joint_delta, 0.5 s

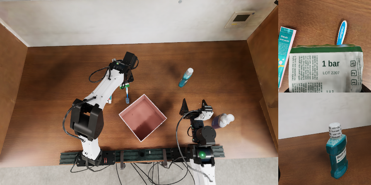R joints 0 0 0 -3 2 7, 248 -259 202, 100 -4 -8, -5 -99 -13, 95. L joints -26 115 95 -56 -15 -40, 415 102 133, 31 14 -94, 28 -96 -4, 50. Camera 33 17 911, 36 -1 -93, -4 -100 0

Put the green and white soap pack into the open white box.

L257369391381411113493
